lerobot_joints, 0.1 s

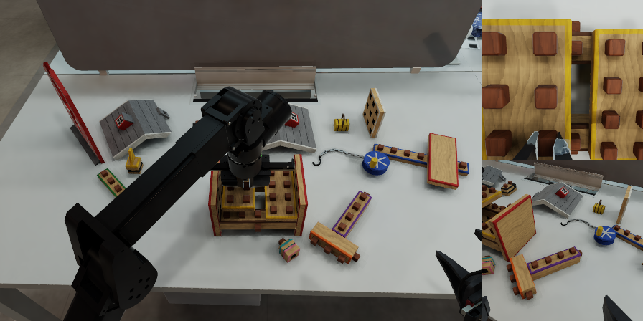R joints -40 39 35 -35 -61 -36, 239 -301 214, 84 44 -31, 46 -89 -1, 74. L joints -38 139 144 -84 -9 -37, 415 17 133, 25 0 -97, 0 -100 0, 13. Camera -1 -1 701, 64 4 -77, 2 -100 -3
{"right_j1.pos": -40.1, "right_j2.pos": 39.1, "right_j3.pos": 34.7, "right_j4.pos": -34.7, "right_j5.pos": -61.4, "right_j6.pos": -35.8, "right_grip.pos": 85, "left_j1.pos": -37.8, "left_j2.pos": 138.7, "left_j3.pos": 143.8, "left_j4.pos": -83.6, "left_j5.pos": -9.0, "left_j6.pos": -37.0, "left_grip.pos": 15}

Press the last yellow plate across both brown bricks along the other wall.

{"right_j1.pos": -40.1, "right_j2.pos": 39.1, "right_j3.pos": 34.7, "right_j4.pos": -34.7, "right_j5.pos": -61.4, "right_j6.pos": -35.8, "right_grip.pos": 85, "left_j1.pos": -37.7, "left_j2.pos": 135.2, "left_j3.pos": 136.1, "left_j4.pos": -78.5, "left_j5.pos": -9.4, "left_j6.pos": -37.0, "left_grip.pos": 0}
